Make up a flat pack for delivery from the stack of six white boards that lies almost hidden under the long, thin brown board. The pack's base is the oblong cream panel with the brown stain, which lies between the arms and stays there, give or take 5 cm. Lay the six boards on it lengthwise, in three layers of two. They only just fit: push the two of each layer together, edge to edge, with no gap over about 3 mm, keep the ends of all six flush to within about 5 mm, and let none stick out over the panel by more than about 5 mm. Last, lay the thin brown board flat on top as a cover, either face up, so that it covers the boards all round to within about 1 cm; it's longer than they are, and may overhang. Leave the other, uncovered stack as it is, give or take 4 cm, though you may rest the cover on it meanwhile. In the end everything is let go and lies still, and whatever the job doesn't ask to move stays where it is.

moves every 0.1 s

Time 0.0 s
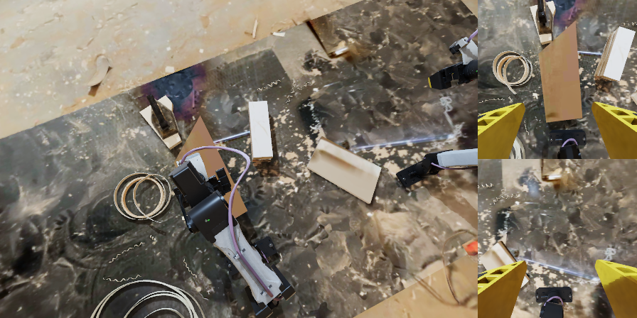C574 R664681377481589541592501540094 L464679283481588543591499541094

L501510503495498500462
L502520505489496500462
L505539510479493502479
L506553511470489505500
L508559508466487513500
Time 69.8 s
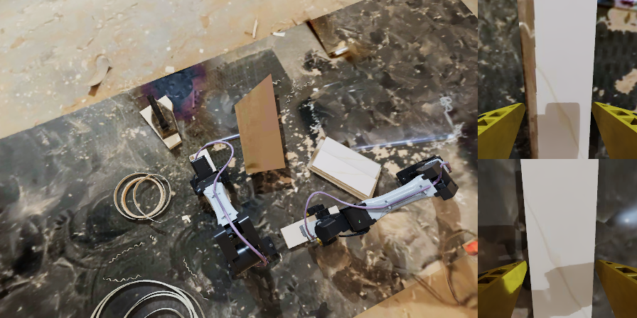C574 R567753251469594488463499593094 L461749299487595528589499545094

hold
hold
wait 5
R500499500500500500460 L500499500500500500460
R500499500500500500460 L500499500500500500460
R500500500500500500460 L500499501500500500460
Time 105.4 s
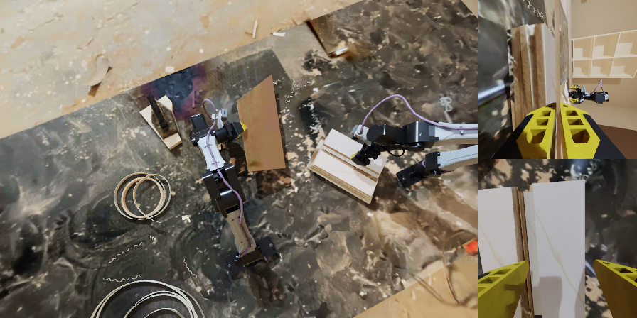C574 R611732328470594518556502583089 L499727348587524543525403503004

R515494510489540495500 L500461500498498506497
R518500513486552494500 L500458499499498504497
R518504514484558493500 L501457499
R518506515483562493500 L502465498
R519506514483564494500 L502473498
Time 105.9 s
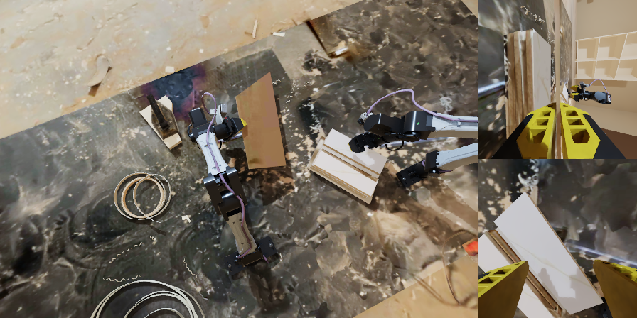C574 R614731335484597518593509535089 L499719349585529543530405506004

R518505511482564494500 L503480498
R517504508482563495500 L502481499
R515505505483558495500 L502481499
R514506501484553495500 L502480499
R512516498487538495500 L502481500
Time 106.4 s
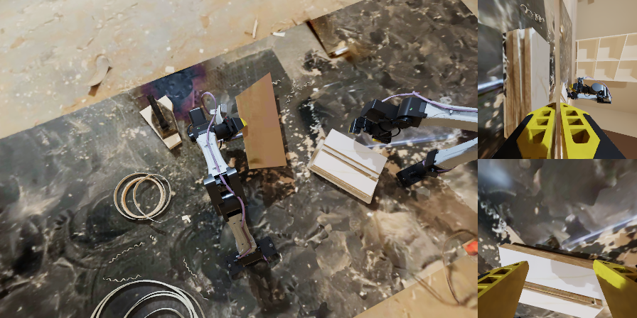C574 R617732342495599509593508465089 L499718348585529543529405507004

R509524497489526495500 L502485500
R508528496492515496500 L502491501
R507531494494509496500 L502498500
R505523494495506496500 L501502500
R503514495496504497500 L501502500
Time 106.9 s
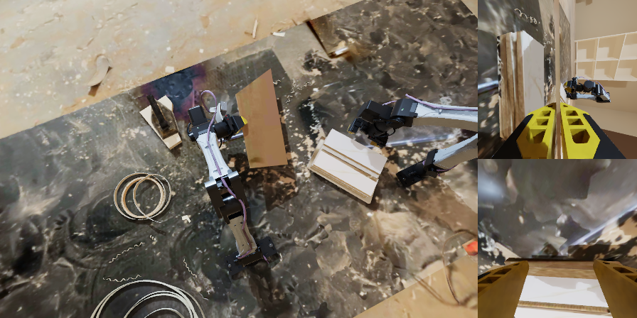C574 R618739342497600505587505450089 L499714348585529544530405505004

R503509496496503497500 L501502500
R505507495496502497500 L500502500
R506507494496502496500 L500502500
R506507494496502496500 L500502500
R507507494496502496500 L500502500
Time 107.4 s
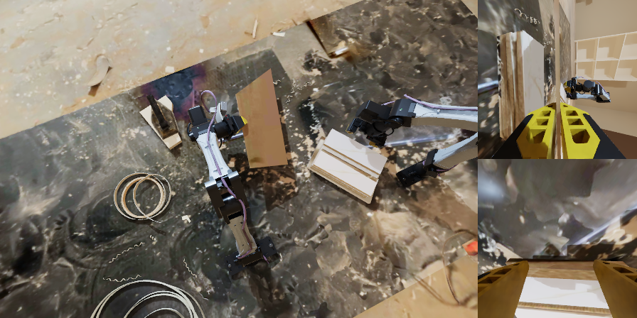C574 R618740342497600504586504449089 L499714348585529544530405505004

R507505495497501496500 L500502500
R506503496498501497500 L500502500
R504501498
R502501499 L500502500
hold
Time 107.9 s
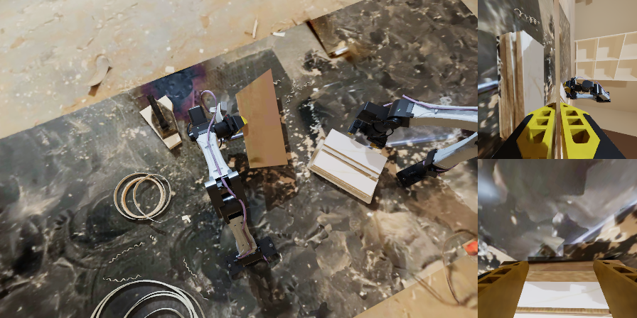C574 R619741341500600501585501448089 L499714348585529544530405505004

L500502500
L500502500
L500502500
L500503501
R497500496 L500503501
R495500491 L500503500
R493500487 L500503500
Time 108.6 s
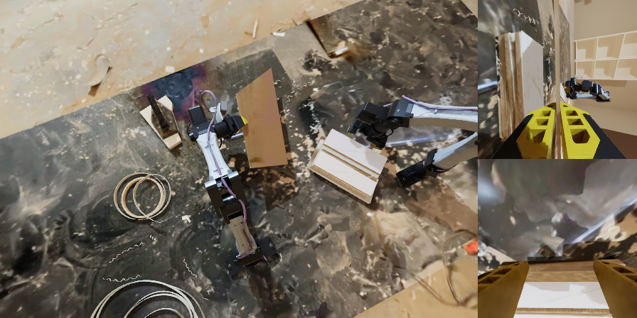C574 R619741341500600501585501447089 L499714348585528544530405504004

R491499484 L500503500
R491499484 L500503500
R491499484 L500503500
R490499485 L500503500
R490499485 L500502500
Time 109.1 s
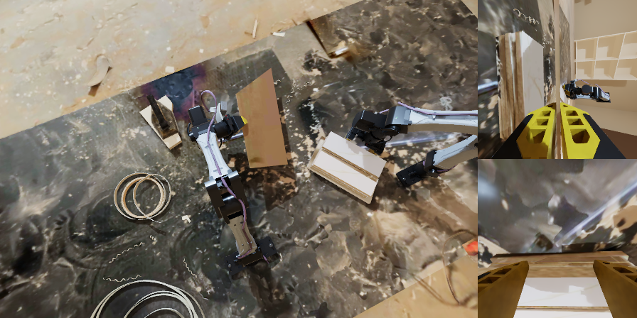C574 R617741335501600501585500448089 L499714348585528544530405504004

R492498490
R493497495
R494497498
R494497498
R494497498
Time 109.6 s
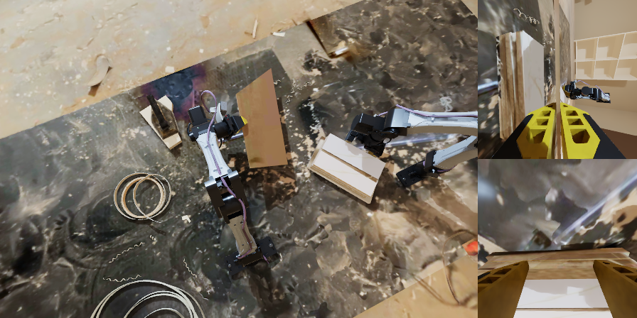C574 R616742333502600501585499447089 L499714348585529544530405505004

R494497498
R494497499
R494497499
R495497500
R496498500
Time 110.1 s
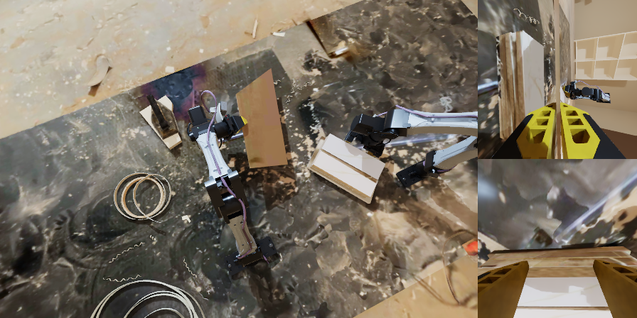C574 R615741333501600502585500447089 L499714348585528544530405505004

R497499500
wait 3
R504494508 L504500499
R509488516 L508500499500498500497
R519479531503490501500 L518501498500496500497
R529472542507480500500 L526498496501494500497
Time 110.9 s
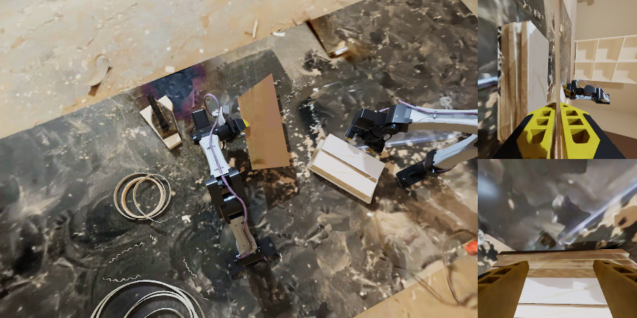C574 R616739337499600501586501449089 L503720347586528543526404511004

R537466549511470499500 L533485498505492502497
R540463552514463498500 L534475504509489505497
R541465553515460496500 L539473506511485506497
R542467553516458495500 L543476506511481505497
R541468551516457494500 L553480502511477504497
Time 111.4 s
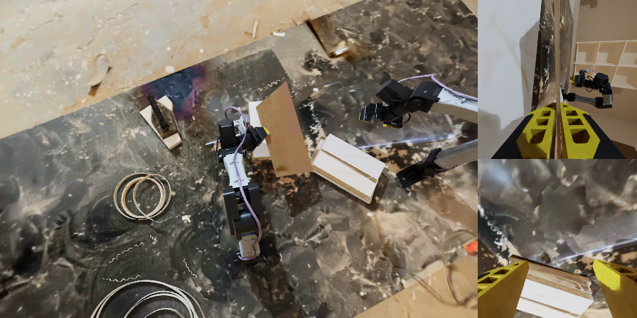C574 R629727357494599514598508484089 L524721339583529547525404516004

R540467550517457495500 L559479500512473503497
R536467548516459495500 L561475497513469503497
R534468546516460496500 L558469496515466501497
R528472539514464496500 L551464493517462500497
R523475533513467497500 L545463491518460498497
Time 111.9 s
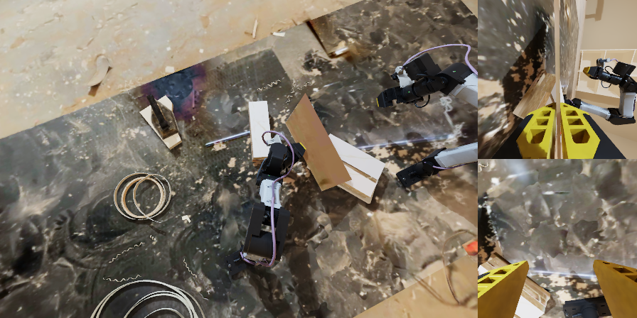C574 R643718375491596525597503524089 L558724326572535559528406521004

R515479524511473499500 L538467486516459497497
R510481520509479500500 L533470483514458495497
R505485513508486500500 L525470479513457494497
R502488509506491501500 L520471474512456493497
R501492505505494501500 L514472470512456492497
